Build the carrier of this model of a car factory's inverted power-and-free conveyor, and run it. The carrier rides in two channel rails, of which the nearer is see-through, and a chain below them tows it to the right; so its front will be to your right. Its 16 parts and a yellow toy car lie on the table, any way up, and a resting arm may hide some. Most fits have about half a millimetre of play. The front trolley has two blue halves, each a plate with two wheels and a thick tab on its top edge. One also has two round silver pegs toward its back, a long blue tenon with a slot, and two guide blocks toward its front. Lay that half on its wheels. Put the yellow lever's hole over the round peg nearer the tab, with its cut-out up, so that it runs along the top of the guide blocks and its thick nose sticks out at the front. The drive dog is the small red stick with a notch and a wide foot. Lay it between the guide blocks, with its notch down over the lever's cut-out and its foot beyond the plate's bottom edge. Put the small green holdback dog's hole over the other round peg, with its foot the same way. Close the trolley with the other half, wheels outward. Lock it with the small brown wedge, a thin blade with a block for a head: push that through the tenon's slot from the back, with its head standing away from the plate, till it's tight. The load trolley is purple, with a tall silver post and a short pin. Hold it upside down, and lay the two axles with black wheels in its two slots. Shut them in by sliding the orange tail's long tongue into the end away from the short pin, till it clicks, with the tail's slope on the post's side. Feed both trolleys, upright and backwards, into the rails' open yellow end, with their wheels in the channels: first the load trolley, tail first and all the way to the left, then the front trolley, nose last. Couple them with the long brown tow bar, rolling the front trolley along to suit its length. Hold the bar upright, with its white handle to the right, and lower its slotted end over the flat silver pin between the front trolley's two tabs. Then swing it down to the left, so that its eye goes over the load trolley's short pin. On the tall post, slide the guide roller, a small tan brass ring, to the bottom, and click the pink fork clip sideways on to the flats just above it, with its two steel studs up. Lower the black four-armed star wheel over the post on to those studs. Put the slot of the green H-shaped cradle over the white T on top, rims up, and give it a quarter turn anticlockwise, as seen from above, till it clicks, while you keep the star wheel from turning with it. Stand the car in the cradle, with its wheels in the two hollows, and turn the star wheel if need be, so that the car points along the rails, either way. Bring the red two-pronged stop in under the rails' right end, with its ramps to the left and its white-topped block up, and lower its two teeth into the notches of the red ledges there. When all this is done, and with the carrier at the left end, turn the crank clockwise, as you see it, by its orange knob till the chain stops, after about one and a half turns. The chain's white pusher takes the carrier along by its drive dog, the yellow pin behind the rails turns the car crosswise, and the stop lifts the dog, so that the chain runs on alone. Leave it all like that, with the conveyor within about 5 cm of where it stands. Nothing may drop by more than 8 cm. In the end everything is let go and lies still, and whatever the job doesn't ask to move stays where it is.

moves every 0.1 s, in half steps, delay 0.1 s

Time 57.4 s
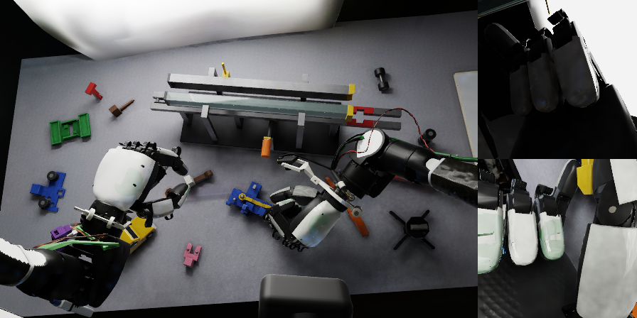C572 R494705287468594513539501592021 L456666294588546515500470595013

R500502500500500500507
R500500500500500500506
R500500500500500500505
R500500500500500500505
R501486502
R501472504502500499500
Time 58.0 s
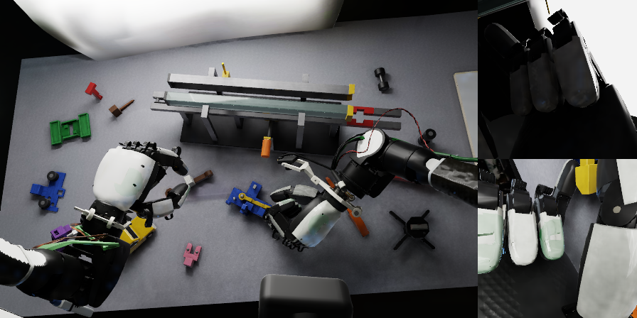C572 R493705287468594512539501592023 L456666294588546515500470595013

R501444502
R501418502
R500436503
R504468505
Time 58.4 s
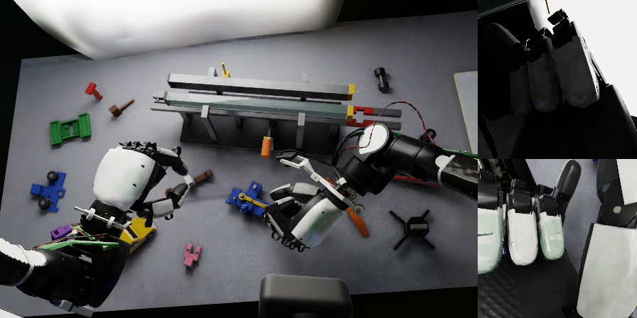C572 R493694286468594512538501592024 L456666294588546515500470595013

R504492505
hold
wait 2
L484506515497492503500
L469512528494484502500
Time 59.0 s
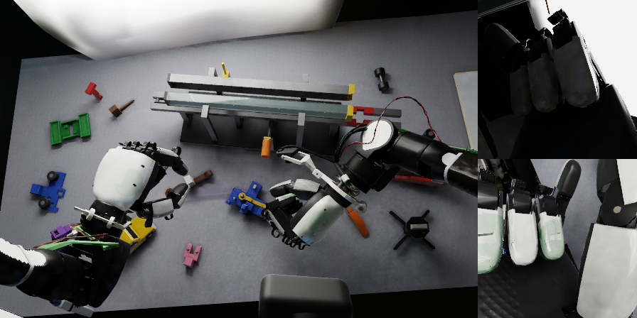C572 R494694287468594513539500592024 L455667296587547517497471596013

L454514542491478502500
L447516549490474503500
L451514545491478505500
L452516542491478505500
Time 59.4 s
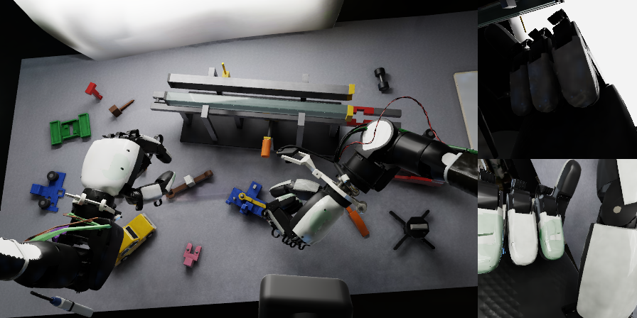C572 R494694287468594513539500592024 L446670303583550526483477596013

L449520544490476503500
L453518541491476502500
L454516542491476502514
L453520544488476502514
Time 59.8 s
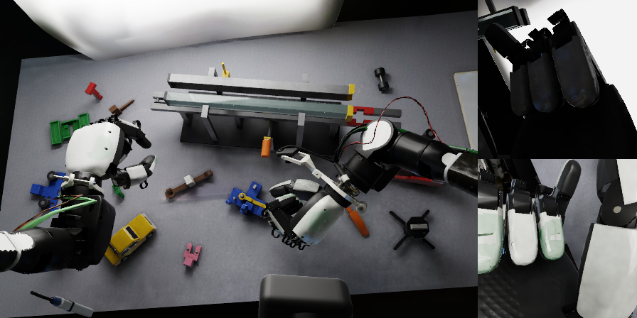C572 R494694287468594513539500592024 L436673311576554536469482593016

L458518540491478502511
L454516542491478502508
L453520544490474500506
L457518543492476499505
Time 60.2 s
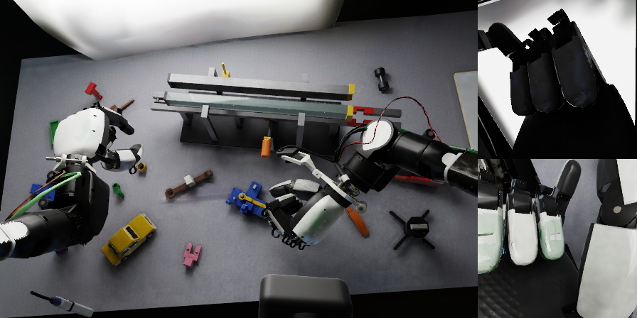C572 R494694287468594513539500592024 L426677319567559544454487588023

L457518543492478499505
L454522545490476500505
L460518543492476499500
L460518546492476499500
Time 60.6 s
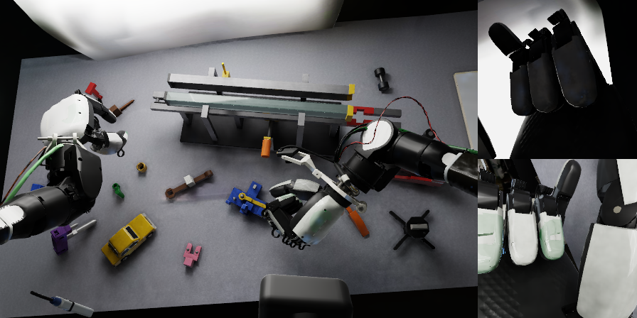C572 R494694287468594513539500592024 L416680327558564551440491580023

L455520547492476499500
L461518544493478498500
L460518546492476499500
L457520548492474499500
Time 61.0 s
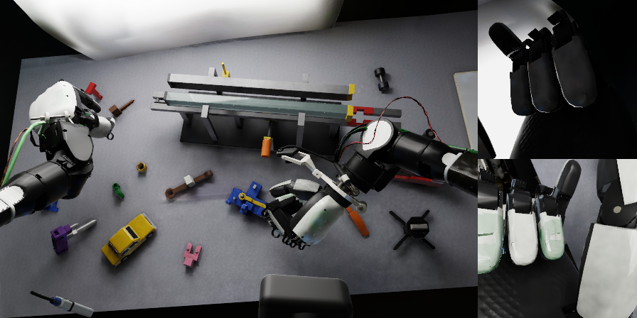C572 R494694287468594513539500592024 L407683335548569554429495570024

L461518547493476498500
L458520547493476501500
L460518546494478499500
L466516543494480499500
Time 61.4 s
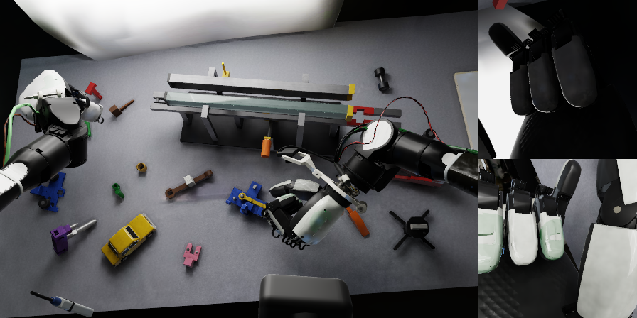C572 R494694287468594513539500592024 L398686343538573557418498558024

L478512530497486500500
L485510525499488498500
L484512521496488501500
L488510523497490500500
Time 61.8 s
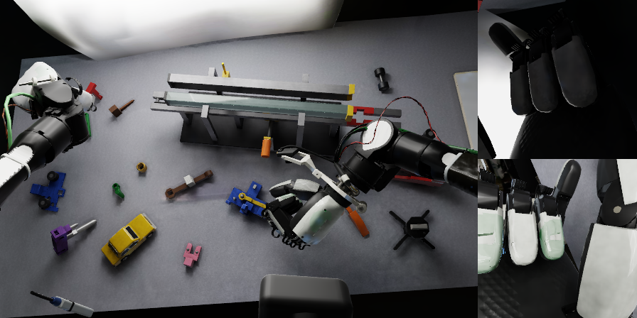C572 R494694287468594513539500592024 L392688348532575558413499550024

L490508519499492498500
L493508513499494498500
L494508512497494500500
L496508514497494500500
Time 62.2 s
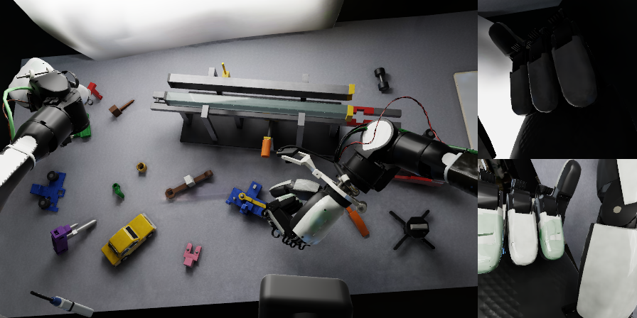C572 R494694287468594513539500592024 L389689350529576558411499546024

L496506514
L497506513499496498500
L501504507
L505504506
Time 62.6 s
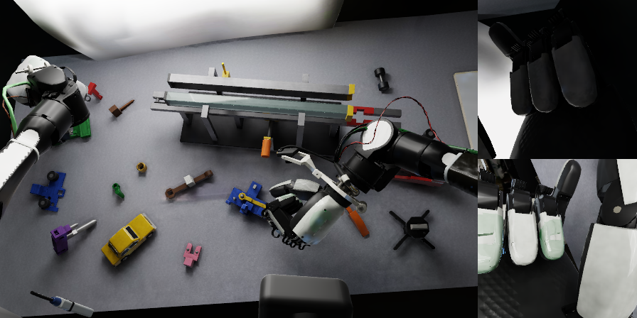C572 R494694287468594513539500592024 L387690352527577558410499543024

L507504502
L507504502
L506502501
L506502501
L506502501
L503502500
hold
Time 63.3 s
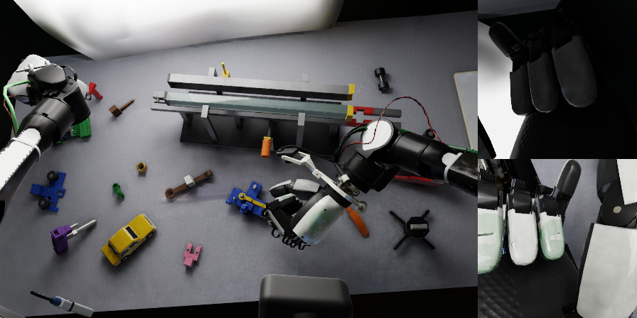C572 R494694287468594513539500592024 L388690352527576558410500543024

hold
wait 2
L502522506500492500500
L503544513498486501500
L511550514498492501500
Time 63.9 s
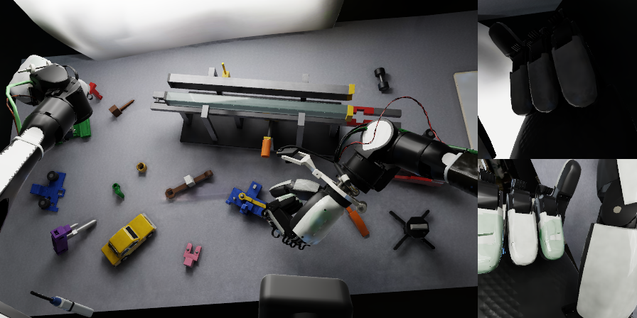C572 R494694287468594513539500592024 L388693353524577560408499538024

L513540513
L506526508
L499516506
L497508503500500500475
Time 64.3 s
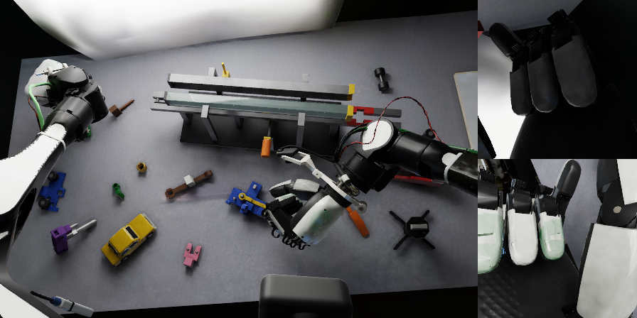C572 R494694287468594513539500592024 L390699355524577559408500538024

L496502501500498500475
L497500500500500500484
L500500500500500500492
L499500498500500500492
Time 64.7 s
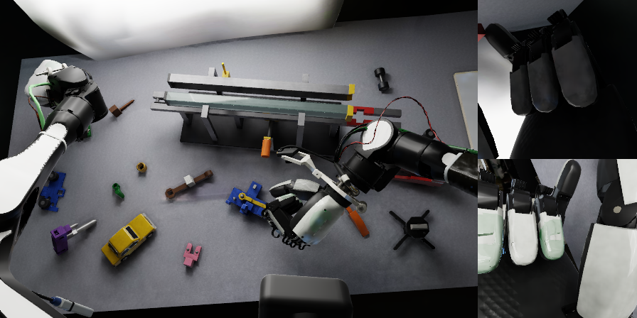C572 R494694287468594513539500592024 L390700355524577560407500537012

L498500501500500500492
L497486500
L497474500
L497450500
L492432499
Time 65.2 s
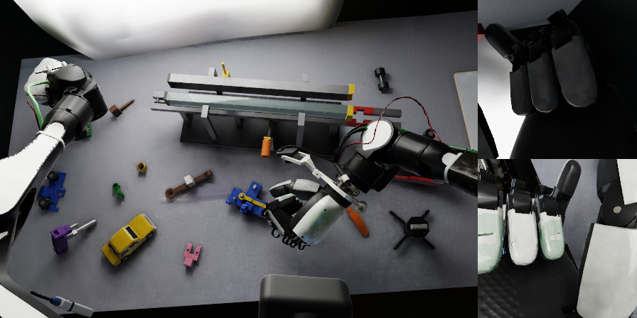C572 R494694287468594513539500592024 L391696355525577558408501538012

L490450500
L489478499
L496496498
hold
